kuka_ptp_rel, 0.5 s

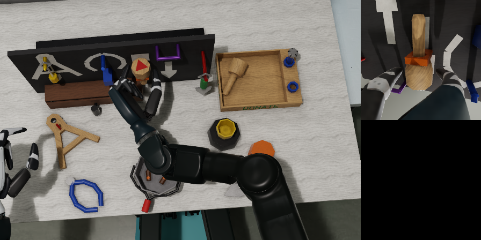R joints -80 -2 96 29 -109 7 47, 611 95 187, 97 -23 -1, 23 97 0, 55, tips -5 55 202, 1 122 199, -12 80 139, -35 88 135, -57 99 133. L joints -8 43 13 -22 19 1 -6, 443 337 244, 62 -70 -35, 73 36 58, 30, tips -16 81 184, -7 164 173, 5 111 123, 28 117 119, 51 127 115. Camera 150 28 1231, 30 -2 -95, -6 -100 0

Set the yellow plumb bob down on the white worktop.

R: PTP_REL {A1 -0.36, A2 -0.34, A3 -0.43, A4 -1.64, A5 -0.03, A6 -0.89, A7 1.08}
R: GRIP(61.8)
L: PTP_REL {A1 -0.40, A2 0.50, A3 -0.73, A4 1.71, A5 3.49, A6 -3.65, A7 1.55}
L: GRIP(35.4)
